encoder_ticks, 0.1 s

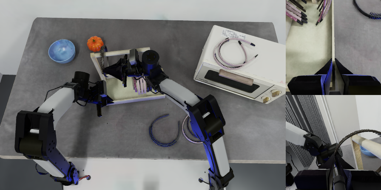R joints 36 129 95 35 -57 18, 393 155 226, -4 100 1, 95 4 -31, 3. L joints -7 103 60 -34 38 70, 332 157 34, 8 -63 -77, -99 -14 1, 5. Camera 4 0 929, 38 1 -93, 1 -100 -1
2457,3514,3126,2447,1403,2256,3,1970,3225,2730,1666,2482,2850,5

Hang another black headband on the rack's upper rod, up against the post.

2459,3536,3145,2464,1375,2215,0,1970,3225,2730,1666,2482,2850,0
